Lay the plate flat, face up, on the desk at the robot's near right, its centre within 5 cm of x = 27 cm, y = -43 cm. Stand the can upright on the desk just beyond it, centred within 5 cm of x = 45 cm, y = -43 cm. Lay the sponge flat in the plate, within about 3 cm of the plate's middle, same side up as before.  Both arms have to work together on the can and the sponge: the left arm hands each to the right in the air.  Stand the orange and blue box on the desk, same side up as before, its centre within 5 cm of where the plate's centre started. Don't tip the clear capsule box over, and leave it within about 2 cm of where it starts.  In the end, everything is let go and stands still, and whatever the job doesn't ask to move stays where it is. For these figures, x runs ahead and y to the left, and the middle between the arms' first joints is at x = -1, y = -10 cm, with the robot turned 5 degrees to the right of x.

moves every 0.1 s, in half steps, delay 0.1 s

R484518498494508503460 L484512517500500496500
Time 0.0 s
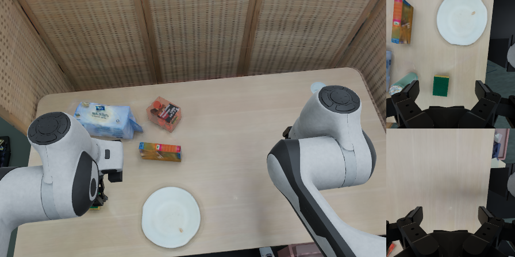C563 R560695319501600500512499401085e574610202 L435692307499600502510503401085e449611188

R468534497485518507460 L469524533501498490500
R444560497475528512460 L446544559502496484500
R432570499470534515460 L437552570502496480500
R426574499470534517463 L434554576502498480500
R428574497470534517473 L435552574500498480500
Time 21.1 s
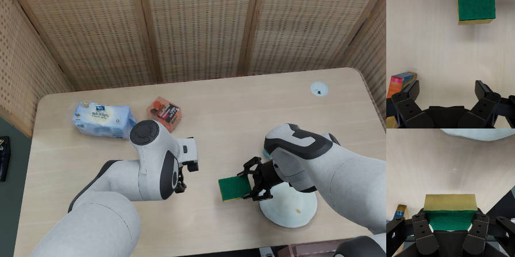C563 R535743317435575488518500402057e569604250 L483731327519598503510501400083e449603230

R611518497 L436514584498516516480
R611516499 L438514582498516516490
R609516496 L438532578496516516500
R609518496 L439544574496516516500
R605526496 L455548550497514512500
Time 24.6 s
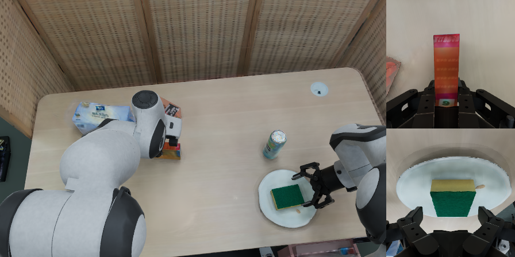C563 R582753316435575487519500402085e584610267 L463750356500600500490500401023e450614265

R522450500 L500496498
R510484499
R504496500
hold
hold
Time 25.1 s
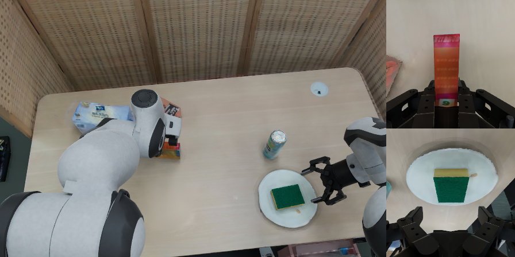C563 R585744316435575487519500402085e582607259 L463749355500600500490500401023e450613262

L506498475
L511498449
L517498411
L518496395
L521498385
L521496387
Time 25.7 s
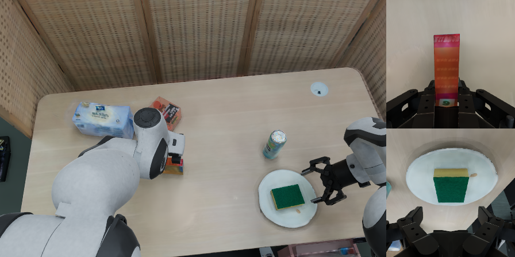C563 R585744316435574487519499402085e582607259 L466749337500600500490500401023e450608252

L521496389
L521496389
L521498389
L521498389
L516514417
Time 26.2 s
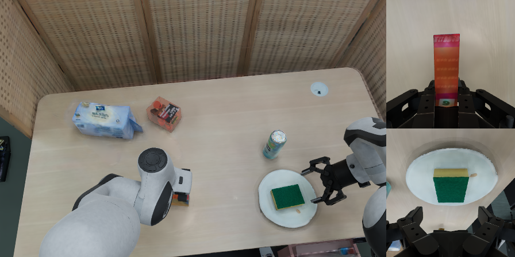C563 R585744316435574487519499402085e582607259 L472748309500600500490500401023e450603233

L512530443
L506536480
L502528496
L502510504500500500540
L500502502500500502540
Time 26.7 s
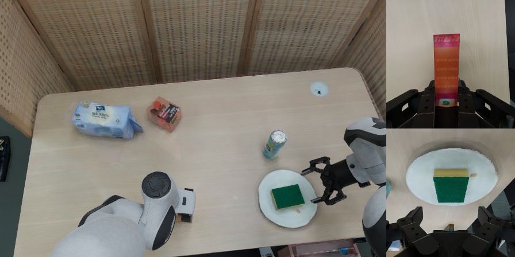C563 R585744316435574487519499402085e582607259 L473754299500600500490500401023e450603229

L500480500500500502540
L500462500500500500538
L498424498500500500529
L498402496498500500521
L499412494498500500512
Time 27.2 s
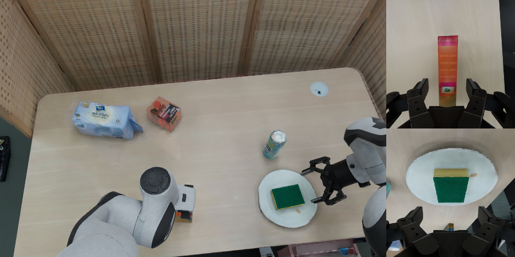C563 R585744316435574487519499402085e582607259 L473744299500600501490501401062e448603220

L500436496
L500480496
L500496498
hold
hold
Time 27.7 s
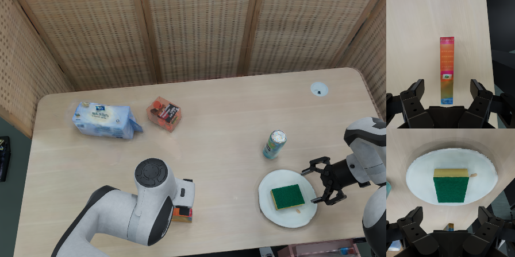C563 R585744316435574487519499402085e582607259 L473733299500600500490500401070e444605205

hold
hold
hold
hold
hold
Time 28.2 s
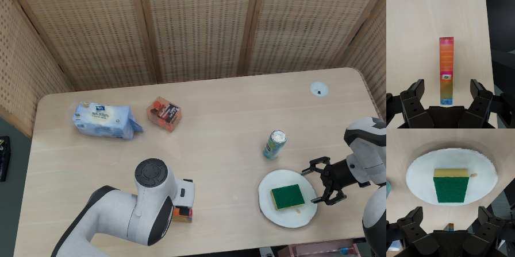C563 R585744316435574487519499402085e582607259 L473733299500600500490500401070e444605205

hold
hold
hold
hold
hold
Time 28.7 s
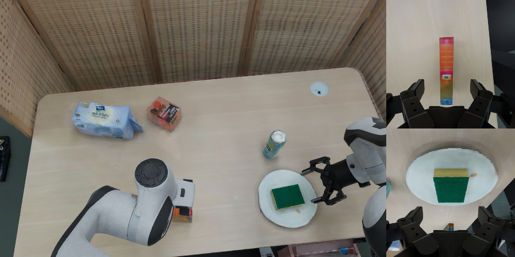C563 R585744316435574487519499402085e582607259 L473733299500600500490500401070e444605205

hold
hold
hold
hold
hold
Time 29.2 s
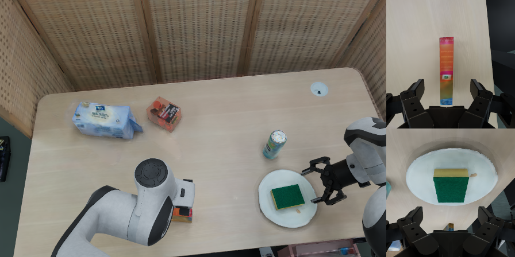C563 R585744316435574487519499402085e582607259 L473733299500600500490500401070e444605205

done
